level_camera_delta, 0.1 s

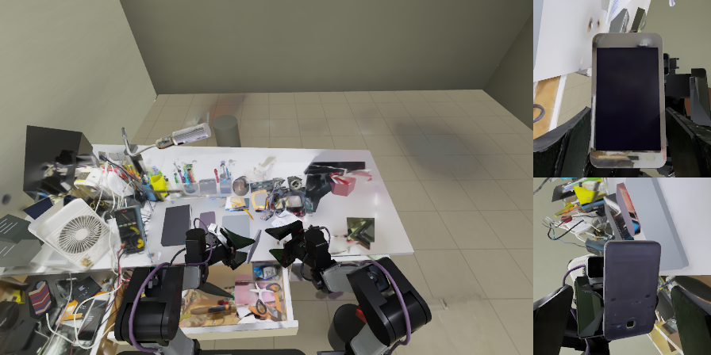R 7 780 435, -62 34 70, 13 93 -34, 87. L -72 790 414, 75 33 58, 20 -94 29, 63. Camera 886, -1 73 69, 100 1 0

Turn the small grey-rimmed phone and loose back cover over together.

R486487505501502517501 L491465511505491492459
